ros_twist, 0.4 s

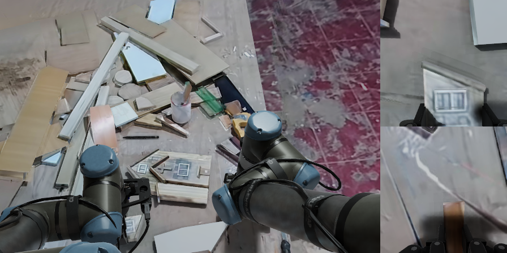R 433 -155 34, 1 0 -100, -24 -97 0, 21. L 347 174 30, -1 -5 -100, -99 -16 2, 63. Camera -113 3 990, 64 -1 -77, -1 -100 0

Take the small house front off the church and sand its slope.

right_twist: {linear: {x: -0.001, y: 0.000, z: -0.025}, angular: {x: 0.00, y: 0.00, z: 0.00}}
right_gripper: {position: 0.000}
left_twist: {linear: {x: -0.002, y: -0.001, z: -0.025}, angular: {x: 0.00, y: 0.00, z: 0.00}}
left_gripper: {position: 0.024}
